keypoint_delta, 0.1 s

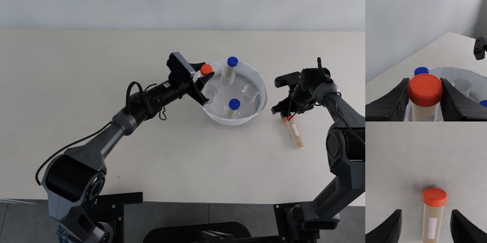R 353 878 364, 6 100 -2, 96 -5 27, 53. L 53 699 419, 75 26 60, 61 5 -79, 34. Camera 959, -2 94 35, 100 2 0

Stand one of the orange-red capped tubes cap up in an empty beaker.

R507507513498497477506499480 L505505514506486491525488477
